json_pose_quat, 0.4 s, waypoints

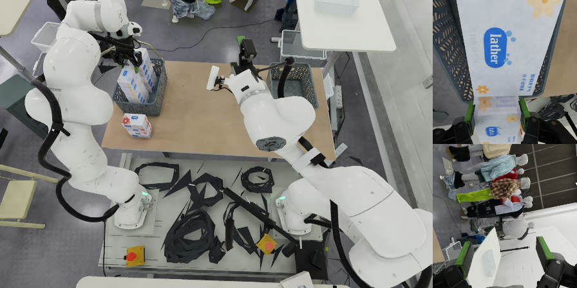R 340 -66 547, 97 24 -9, 13 -16 98, 82. L 534 414 229, -29 3 -96, -13 -99 1, 55. Camera -221 -24 1069, 42 2 -91, 4 -100 0
{"right": {"position": [0.340, -0.066, 0.547], "rotation": [0.364, 0.507, 0.534, 0.570], "gripper": 0.082}, "left": {"position": [0.534, 0.414, 0.229], "rotation": [0.006, -0.987, 0.066, 0.146], "gripper": 0.055}}

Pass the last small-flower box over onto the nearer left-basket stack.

{"right": {"rotation": [0.364, 0.508, 0.535, 0.570]}, "left": {"position": [0.533, 0.414, 0.254], "rotation": [0.008, -0.990, 0.065, 0.127], "gripper": 0.082}}
